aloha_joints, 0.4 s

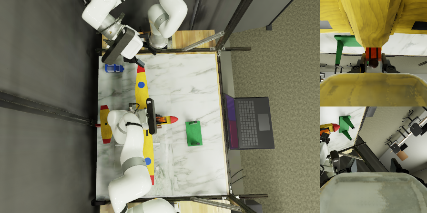R joints -56 -33 -51 58 108 297, 49 -219 453, -74 48 -47, -67 -41 62, 73. L joints 21 24 -78 -45 76 127, 14 9 157, -71 -4 -71, 6 -100 -1, 25. Camera 16 134 1284, -1 -17 -98, -100 3 0
[0.365, 0.416, -1.355, -0.789, 1.325, 2.224, 0.29, -0.975, -0.581, -0.898, 1.018, 1.884, 5.185, 0.82]

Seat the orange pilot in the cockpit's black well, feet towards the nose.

[0.363, 0.429, -1.344, -0.794, 1.311, 2.238, 0.00, -0.975, -0.581, -0.898, 1.018, 1.884, 5.185, 0.83]
